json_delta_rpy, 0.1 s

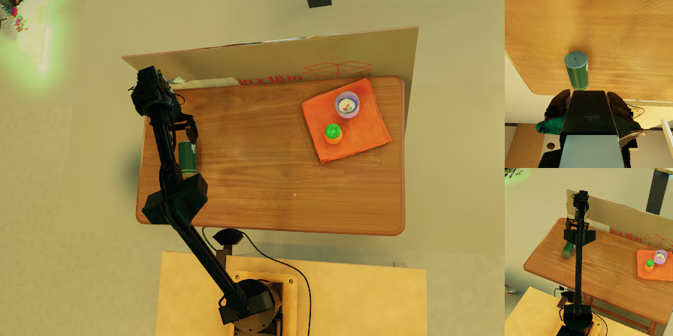R 334 169 95, -58 -4 -81, 9 -100 -1, 50. Camera 145 -252 879, 15 31 -94, 4 -95 -30

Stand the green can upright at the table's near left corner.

{"arm": {"position": {"x": -0.6, "y": 1.6, "z": -3.3}, "rotation": {"roll": 0.1, "pitch": 0.1, "yaw": 0.2}, "grip": 1.00}}
